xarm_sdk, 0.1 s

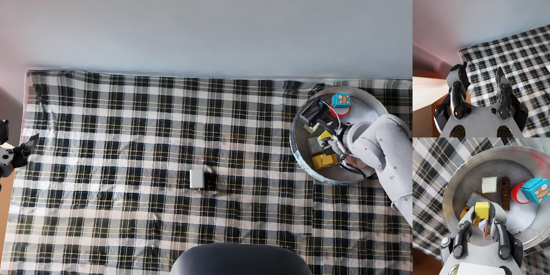R 488 -258 65, 22 26 -94, 76 -65 1, 29. L 409 467 217, 82 -21 -53, -26 -97 -1, 60. Camera 187 30 1256, 23 2 -97, 8 -100 0
right.set_servo_cartesian([487.8, -257.9, 64.7, 179.7, -19.9, 49.8])
right.set_gripper_position(203)
left.set_servo_cartesian([408.6, 466.5, 217.4, -179.3, -57.7, -15.5])
left.set_gripper_position(420)

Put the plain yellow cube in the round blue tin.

right.set_servo_cartesian([486.6, -256.6, 50.0, 179.9, -20.0, 49.7])
right.set_gripper_position(0)
left.set_servo_cartesian([408.6, 466.7, 217.3, -179.3, -57.7, -15.6])
